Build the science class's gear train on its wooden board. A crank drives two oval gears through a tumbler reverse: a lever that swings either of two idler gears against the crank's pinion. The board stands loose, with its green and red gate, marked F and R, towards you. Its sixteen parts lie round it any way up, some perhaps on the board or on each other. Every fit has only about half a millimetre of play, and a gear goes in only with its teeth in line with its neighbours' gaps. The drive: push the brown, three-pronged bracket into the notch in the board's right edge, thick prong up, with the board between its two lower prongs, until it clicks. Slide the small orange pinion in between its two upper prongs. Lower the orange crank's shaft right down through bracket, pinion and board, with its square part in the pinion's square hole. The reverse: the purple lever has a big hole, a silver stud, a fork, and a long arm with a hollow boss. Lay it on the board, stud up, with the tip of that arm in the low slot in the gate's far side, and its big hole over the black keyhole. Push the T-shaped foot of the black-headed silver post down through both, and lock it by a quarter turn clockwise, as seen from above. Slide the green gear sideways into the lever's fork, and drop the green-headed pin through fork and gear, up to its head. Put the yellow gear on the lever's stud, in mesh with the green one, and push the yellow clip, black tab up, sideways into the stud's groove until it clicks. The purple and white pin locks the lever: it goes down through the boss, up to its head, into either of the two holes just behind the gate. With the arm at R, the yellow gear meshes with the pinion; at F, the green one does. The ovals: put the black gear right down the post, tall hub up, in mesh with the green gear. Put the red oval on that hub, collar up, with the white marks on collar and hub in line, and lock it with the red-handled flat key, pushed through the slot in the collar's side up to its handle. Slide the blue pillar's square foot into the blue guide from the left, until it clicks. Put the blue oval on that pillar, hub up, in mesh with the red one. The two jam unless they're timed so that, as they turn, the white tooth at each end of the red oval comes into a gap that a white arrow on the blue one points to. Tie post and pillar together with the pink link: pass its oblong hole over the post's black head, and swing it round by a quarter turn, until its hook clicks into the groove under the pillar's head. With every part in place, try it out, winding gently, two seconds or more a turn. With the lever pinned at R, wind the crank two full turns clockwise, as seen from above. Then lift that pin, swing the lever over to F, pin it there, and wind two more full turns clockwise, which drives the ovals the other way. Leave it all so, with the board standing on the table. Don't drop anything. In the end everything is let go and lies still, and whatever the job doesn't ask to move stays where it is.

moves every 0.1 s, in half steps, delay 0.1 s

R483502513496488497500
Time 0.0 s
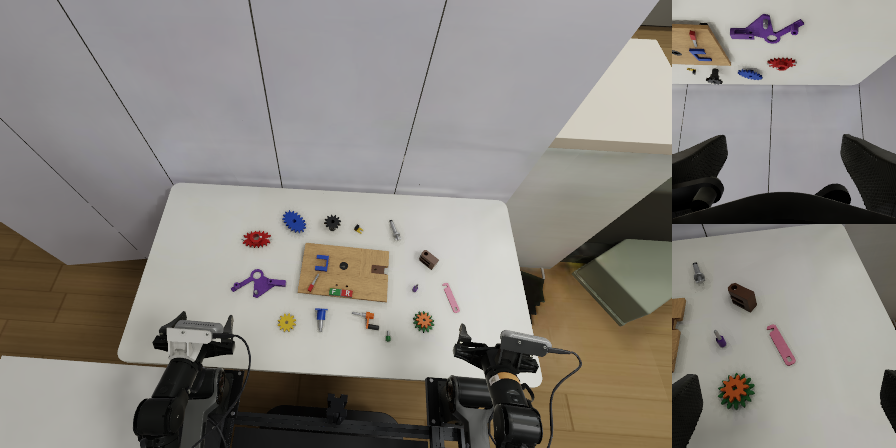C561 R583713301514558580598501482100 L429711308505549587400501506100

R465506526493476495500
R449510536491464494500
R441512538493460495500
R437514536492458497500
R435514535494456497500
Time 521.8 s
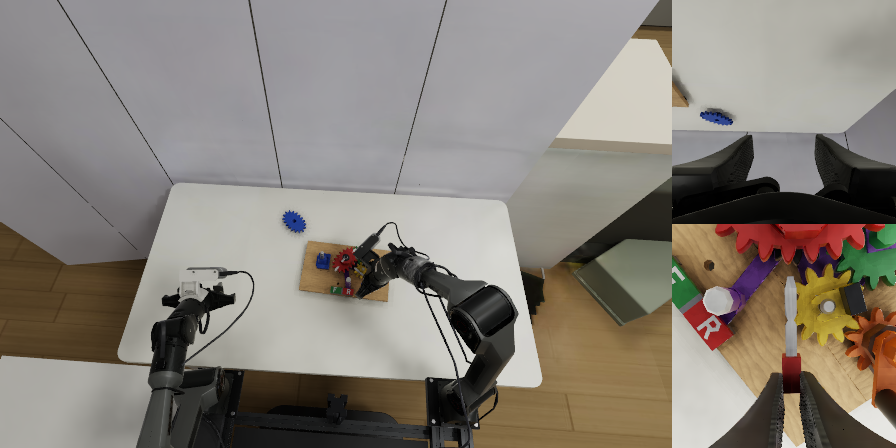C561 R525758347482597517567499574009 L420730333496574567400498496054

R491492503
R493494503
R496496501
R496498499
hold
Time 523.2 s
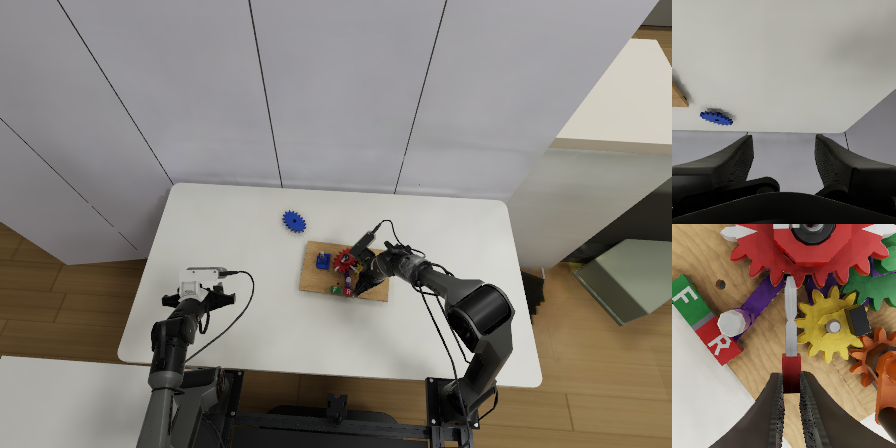C561 R521757348481597518566499575009 L420730333496574567400498496054

R496506501497500493492
R500504502
R502504500
R504504499
R507504497
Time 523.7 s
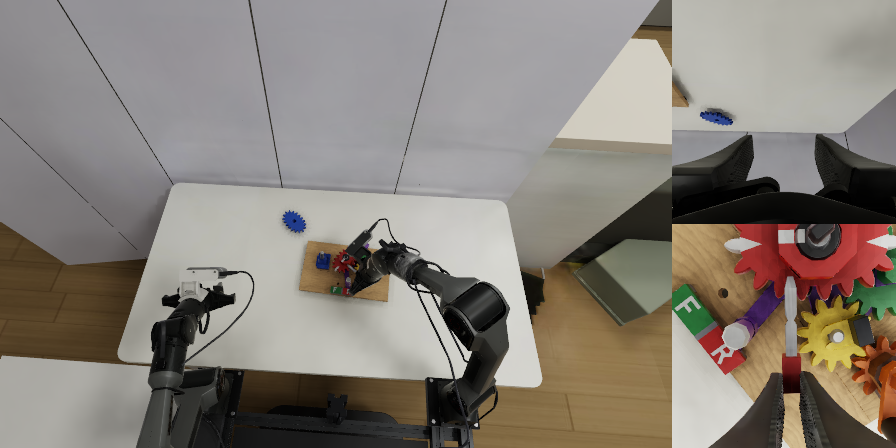C561 R520757349483597517566499575009 L420730333496574567400498496054

R507504497
R507504497
R504504499
R502502498
hold
hold
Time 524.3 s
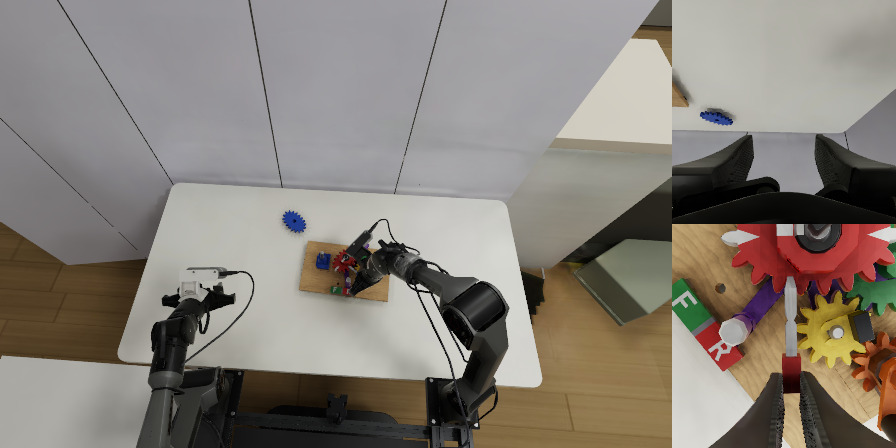C561 R520758349484597516566498575009 L420730333496574567400498496054

hold
R497502504
R493502507
R492502509
R492502509
R494500509
R494498509
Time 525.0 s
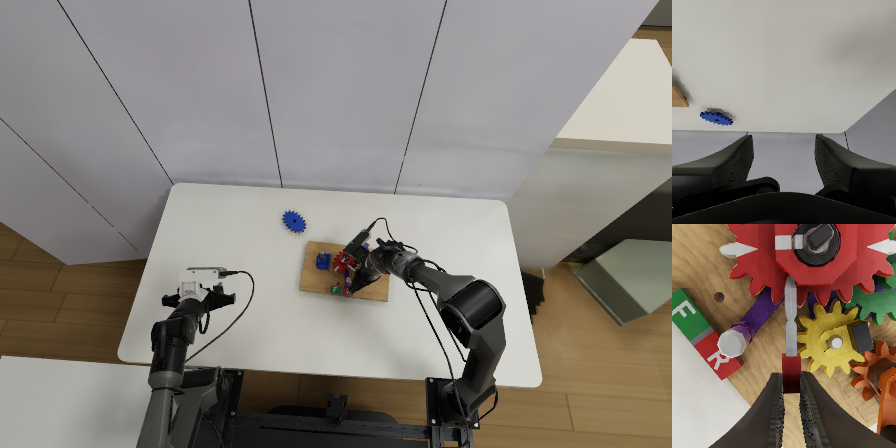C561 R519758350484597516566498575009 L420730333496574567400498496054

R497498506
hold
hold
hold
R495502505
R490502508
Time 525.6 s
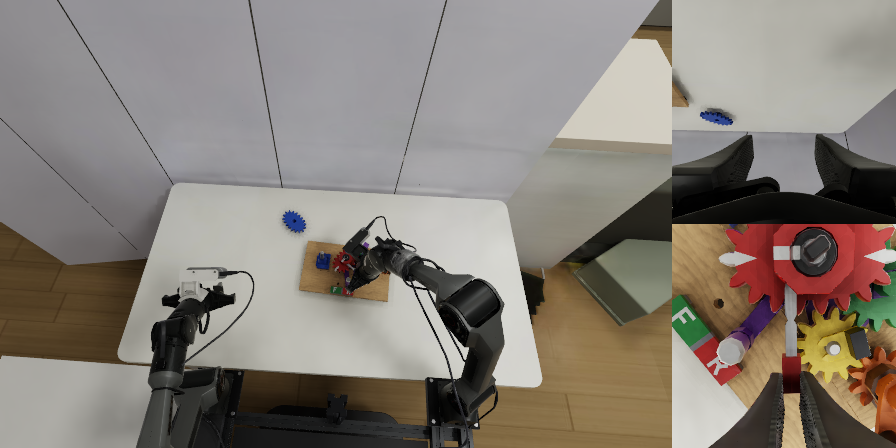C561 R519758351484597516566498575009 L420730333496574567400498496054

R490502508
R492502509
R492500509502500500492
R495500507
R497502506
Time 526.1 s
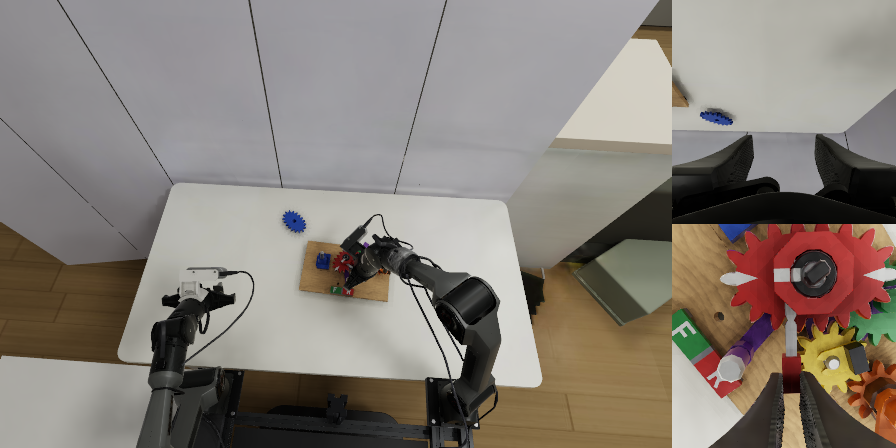C561 R517758353484597516566498575009 L420730333496574567400498496054

R497500504
R497500504
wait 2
R493502507
R488502512
R490502508
R492502509
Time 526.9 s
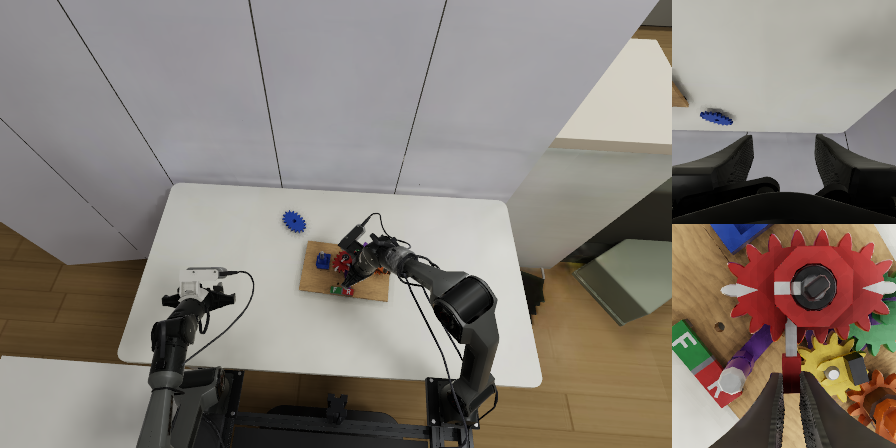C561 R515758354484597517566498575009 L420730333496574567400498496054

R492502509
R492502509
R490500508
R490500510500498500492
R492500509
